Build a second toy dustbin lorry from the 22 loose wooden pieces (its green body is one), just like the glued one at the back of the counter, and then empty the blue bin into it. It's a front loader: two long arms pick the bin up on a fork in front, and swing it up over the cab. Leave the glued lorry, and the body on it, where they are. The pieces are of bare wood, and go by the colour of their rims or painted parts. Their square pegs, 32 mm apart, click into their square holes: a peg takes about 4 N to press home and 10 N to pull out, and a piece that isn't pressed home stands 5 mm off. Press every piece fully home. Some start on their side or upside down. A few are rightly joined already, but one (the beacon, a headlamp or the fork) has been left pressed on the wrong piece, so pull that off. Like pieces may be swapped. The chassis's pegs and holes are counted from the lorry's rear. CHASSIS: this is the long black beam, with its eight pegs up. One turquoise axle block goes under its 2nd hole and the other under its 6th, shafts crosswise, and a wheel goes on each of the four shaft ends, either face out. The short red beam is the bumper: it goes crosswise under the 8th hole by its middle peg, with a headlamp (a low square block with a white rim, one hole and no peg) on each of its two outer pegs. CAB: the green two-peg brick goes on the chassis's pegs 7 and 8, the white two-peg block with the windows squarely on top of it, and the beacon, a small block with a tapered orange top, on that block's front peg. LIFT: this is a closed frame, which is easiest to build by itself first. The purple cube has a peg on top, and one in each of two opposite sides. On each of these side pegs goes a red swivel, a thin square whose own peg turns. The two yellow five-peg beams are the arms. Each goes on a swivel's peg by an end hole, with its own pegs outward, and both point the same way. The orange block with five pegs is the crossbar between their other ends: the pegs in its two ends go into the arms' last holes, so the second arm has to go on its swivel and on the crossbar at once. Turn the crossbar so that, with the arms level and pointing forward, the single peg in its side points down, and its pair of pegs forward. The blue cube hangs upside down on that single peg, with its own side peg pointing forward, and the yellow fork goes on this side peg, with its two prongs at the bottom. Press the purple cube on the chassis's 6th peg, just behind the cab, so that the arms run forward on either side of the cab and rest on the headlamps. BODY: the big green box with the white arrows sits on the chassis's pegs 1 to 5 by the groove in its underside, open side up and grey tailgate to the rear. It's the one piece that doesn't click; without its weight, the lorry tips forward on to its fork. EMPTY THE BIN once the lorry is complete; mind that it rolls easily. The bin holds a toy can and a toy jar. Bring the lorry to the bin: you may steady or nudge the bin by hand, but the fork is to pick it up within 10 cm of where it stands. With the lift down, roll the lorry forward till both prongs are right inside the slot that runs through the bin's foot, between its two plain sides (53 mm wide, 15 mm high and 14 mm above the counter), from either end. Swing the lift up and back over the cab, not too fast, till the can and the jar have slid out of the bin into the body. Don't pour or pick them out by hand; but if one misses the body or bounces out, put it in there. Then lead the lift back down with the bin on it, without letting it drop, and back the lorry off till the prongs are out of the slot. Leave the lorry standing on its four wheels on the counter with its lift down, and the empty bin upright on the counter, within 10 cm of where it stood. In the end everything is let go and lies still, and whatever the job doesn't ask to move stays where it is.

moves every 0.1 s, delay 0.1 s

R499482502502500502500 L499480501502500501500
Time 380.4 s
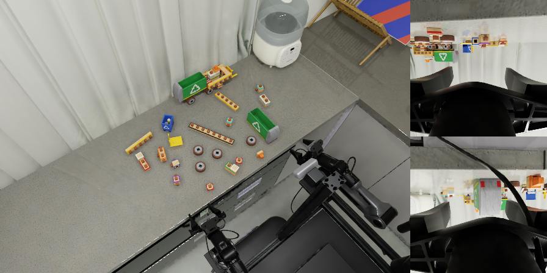C558 R615803429436537567427497432085 L498798346453524585412499452085

R498465504504500503500 L497460502504500502500
R497454505504501502500 L496448504502499500500
R497449506503501501500 L495444506500499498500
R497452508500501498500 L494452508495500496500
R496454509497501497500 L492459510491499493500
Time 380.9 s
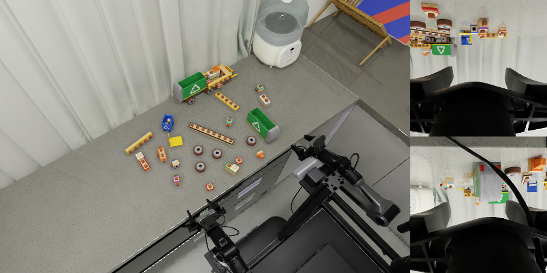C558 R615791431436536568426496433085 L496783347453525584413500451085

R495457512496501495500 L491468511490499492500
R493460514494502494500 L490474511489498492500
R493466516493502492500 L489480511489498492500
R492471516493502492500 L488484511488497492500
R492476517493502492500 L488487511488497492500
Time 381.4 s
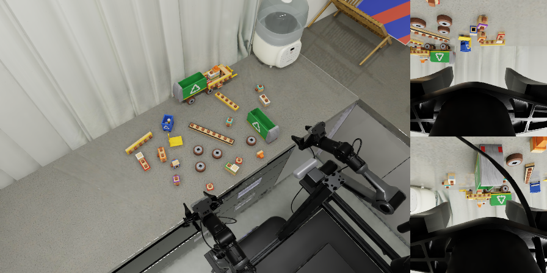C558 R612778435441549564424494435085 L493775351455544578414503449085

R493479517493502491500 L488489510488497493500
R493482518493503491500 L488492510488497493500
R493485518494503491500 L488494509488497494500
R496488513497503494500 L492494506492498496500
R497489511497502495500 L493495505492498497500
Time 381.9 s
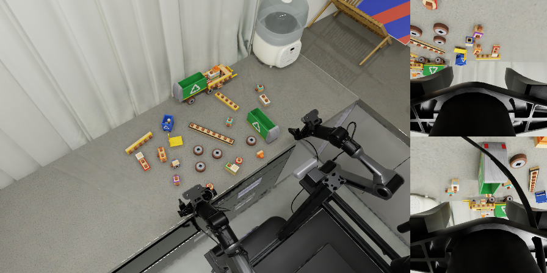C558 R608775441450564559422495438085 L488774355458562566417503445085

R497490511497502495500 L494495505492498497500
R497490511497501494500 L494495504493497497500
R499490508499501496500 L495495502495498498500
R499491508499501496500 L495495501495498499500
R499491509499502495500 L495495502494498499500
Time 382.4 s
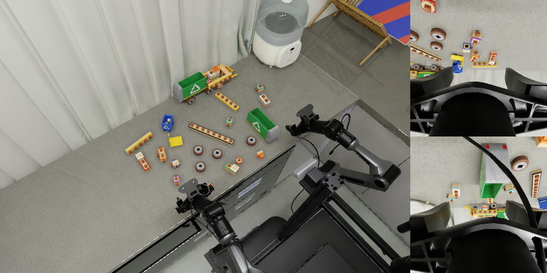C558 R606774444454569555421496439085 L486774357460569560418503442085

R499491510499502495500 L494496502494498498500
R500491510499502495500 L494496501494498498500
R501491507500501496500 L496495500495499499500
R502491504 L498495498497499500500
R503491502 L499494497
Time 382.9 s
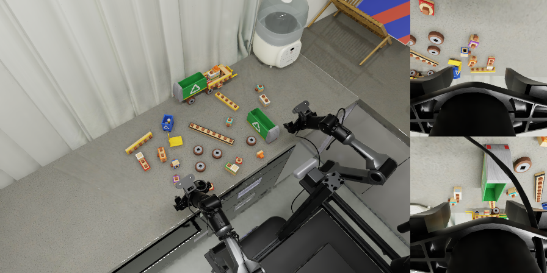C558 R605775447458574553420497441085 L485775358461574555420502440085

R503490502 L499494497
R504490502 L499494498
R504490502 L499495498
R503492502 L499497499
R502496501
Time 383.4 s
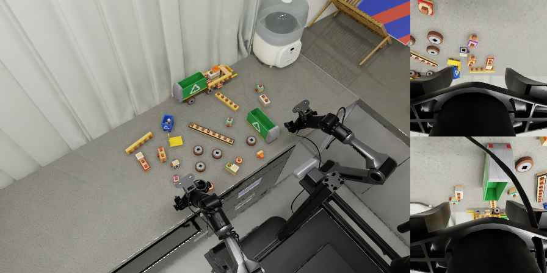C558 R605773447460574554419499441085 L485773357460574554420501440085

R501498500
hold
hold
hold
R485503502500497501466
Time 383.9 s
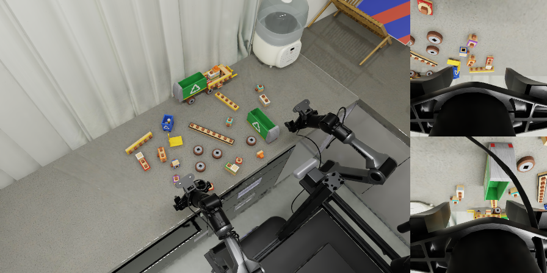C558 R605773447460574554420500440078 L485773357460574554420500440085

R471507504500494501466
R462508505501493502480
R458508506502493502500
R457508507502494502500
R457506507502495503500
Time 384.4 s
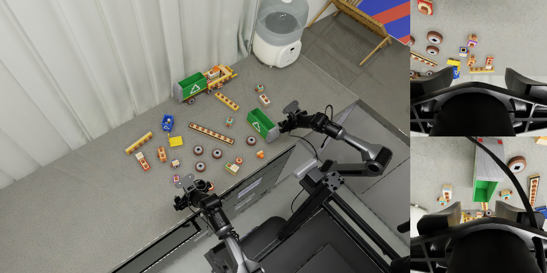C558 R592778448456575549425500434052 L485773357460574554420500440085

R456506506502495503500
R457505506502495503500
R457505506503495503500
R457504506503495503500
R457503506503494504500
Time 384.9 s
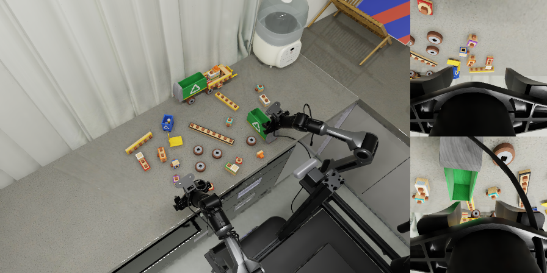C558 R573784451453575546430500429052 L485773357460574554420500440085

R458502505502494504500
R458500505502495504500
R458500505503495503500
R459498505503495504500
R459497505503495504500
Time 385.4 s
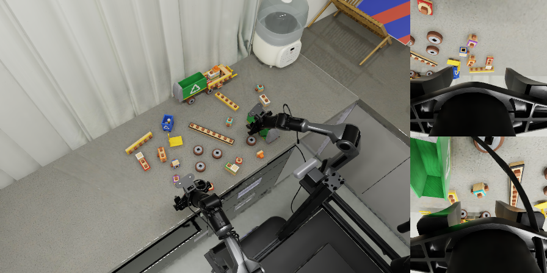C558 R555790453450575543435500424052 L485773357460574554420500440085

R459495504503495505500
R460494504503495505500
R460493504503495505500
R459491505503494505500
R459489504503494505500
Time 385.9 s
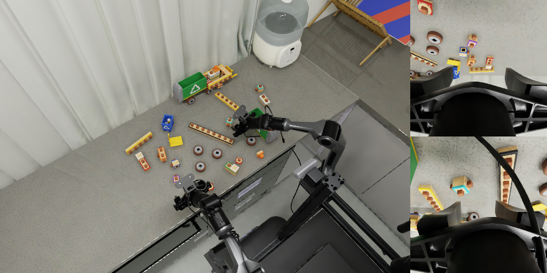C558 R538797455447575540440500420052 L485773357460574554420500440085

R459487504503494505500
R459486503502494506500
R459484503502494506500
R460482503503494506500
R462480502503495506500
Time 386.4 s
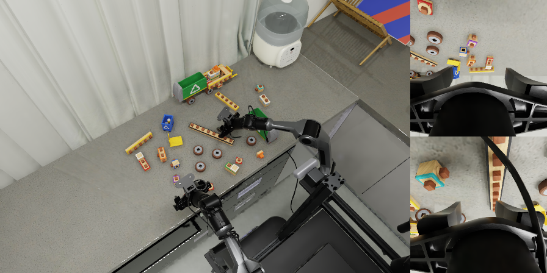C558 R519804458443574535447500415052 L485773357460574554420500440085

R467477501503495506500
R475473501502496506500
R480470501502496506500
R483466501502496507500
R485465500503496507500
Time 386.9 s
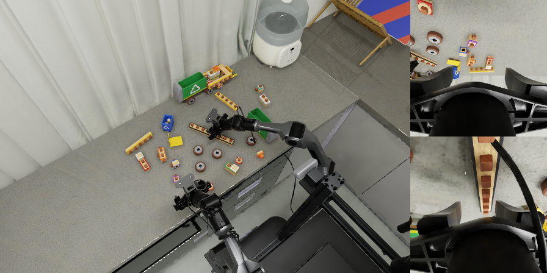C558 R507809459442575532452500412052 L485773357460574554420500440085

R487463500503497507500
R490461500502498507500
R491460499502498507500
R491459499502498507500
R491458499503498508500
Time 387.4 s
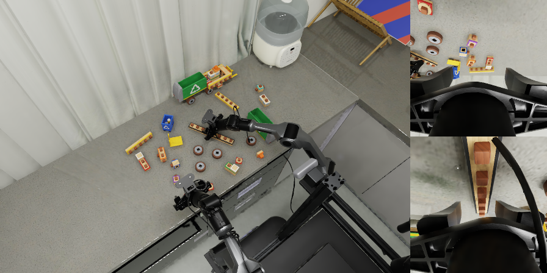C558 R503811459441575530455500411052 L485773357460574554420500440085

R492458499503498508500
R494457498502498508500
R496455498502498508500
R498454498502499508500
R499453499502500508500
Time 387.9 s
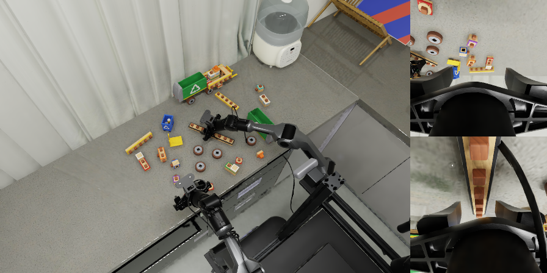C558 R501812459440575529457500410052 L485773357460574554420500440085

R499453499502500508500
R499454499502500508500
R500456499503500507500
R500461500503500506500
R500473500502500505500
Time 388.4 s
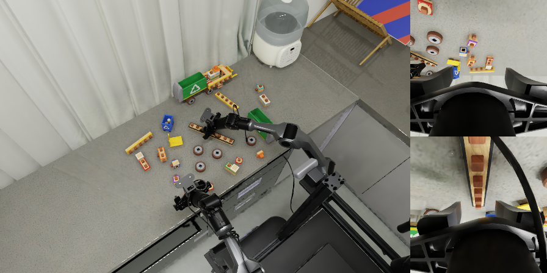C558 R500805459437572530457499410052 L485773357460574554420500440085

R500486500
R500496500
hold
R500502500
hold
hold
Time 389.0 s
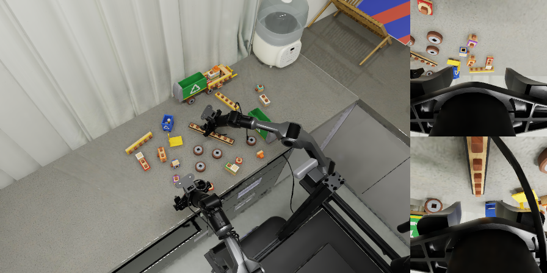C558 R501801459436570530457499410052 L485773357460574554420500440085

hold
hold
hold
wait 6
R495512502
R490523505
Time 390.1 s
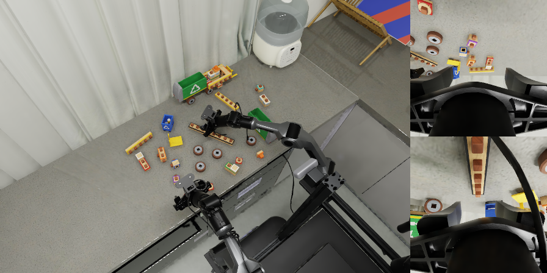C558 R500802459435569531457500410052 L485773357460574554420500440085

R491523505
R491527505
R491524505
R490520505
R491518505
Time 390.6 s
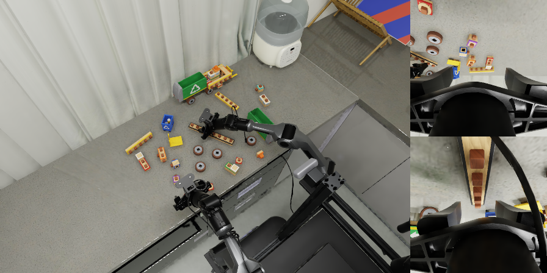C558 R497811460435570530457500410052 L485773357460574554420500440085

R493515504
R494512504
R494509503
R495508503
R495509503
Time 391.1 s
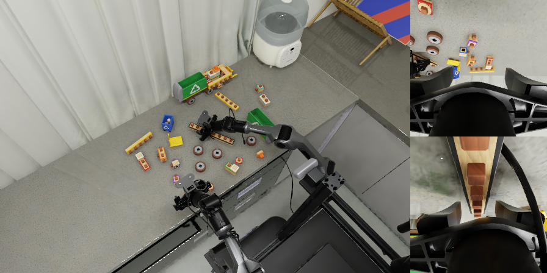C558 R496815461436570530457500410052 L485773357460574554420500440085

R495510503
R496507503
R497504502
R497501502
R498501502
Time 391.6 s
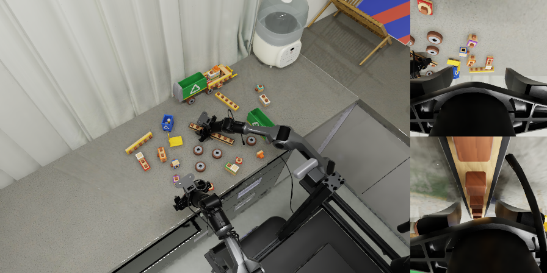C558 R495817462435570530457500410052 L485773357460574554420500440085

R498502502
R498502502
R499501502
hold
hold
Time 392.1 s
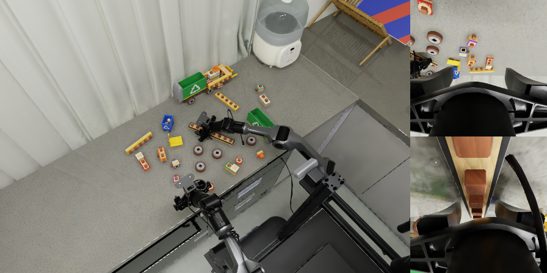C558 R494818462435570530457500410052 L485773357460574554420500440085

hold
R501497501
R502493500
R501493500
R502495499
R501495499
R501496499
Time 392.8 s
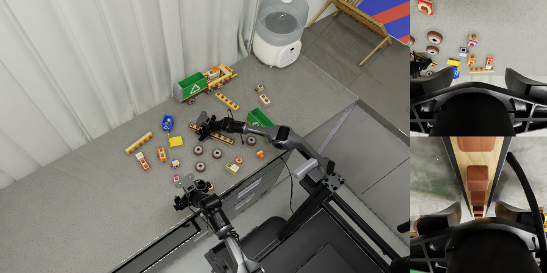C558 R494817462435570531457500410052 L485773357460574554420500440085

R501496499
R501496499
R501496499
R501496500
R500496500
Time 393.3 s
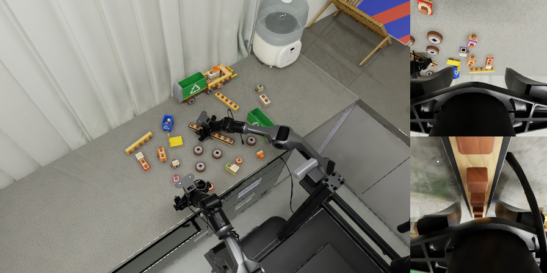C558 R495817462436570530457499410052 L485773357460574554420500440085

R500496500
R500497500
hold
hold
hold
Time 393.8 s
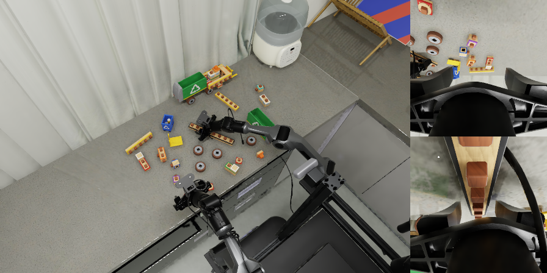C558 R494816462435570530457499410052 L485773357460574554420500440085

hold
R500500500500500499460
R500500500500500499460
R500500500500500499463
R500502500500500500470
R499502500500500500470
